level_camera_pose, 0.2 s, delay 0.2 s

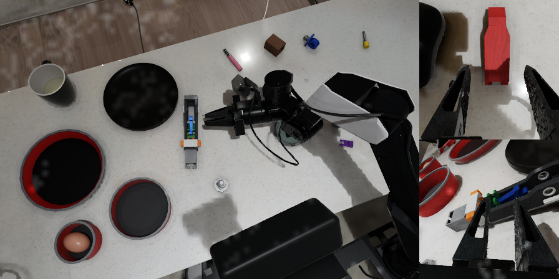R 1 659 273, -98 17 -10, 0 49 87, 21. L -509 661 -56, -28 80 54, 90 1 44, 49. Camera 718, 0 95 32, 100 0 0
R500665318402517490500549587021 L373665236472580554590501544049

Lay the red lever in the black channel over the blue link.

L373666237472580554590501544050
